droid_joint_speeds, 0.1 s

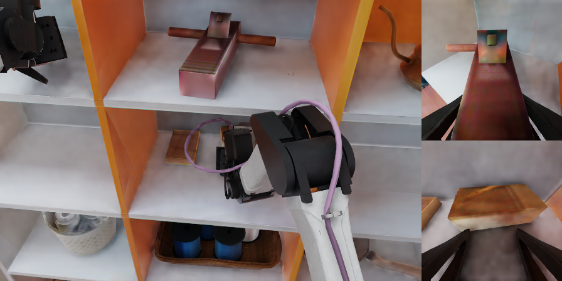R joints 20 139 74 39 19 8, 568 -71 13, 90 -2 -43, -1 -100 2, 73. L joints 4 81 81 -27 -26 -13, 420 321 363, 77 49 -41, 53 -85 0, 62. Camera -132 -48 617, 78 7 -62, 8 -100 0

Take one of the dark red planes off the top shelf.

[0.01, -0.01, -0.01, -0.01, 0.01, 0.00, 0.20, 0.00, 0.00, 0.00, 0.00, 0.00, 0.00, 0.76]
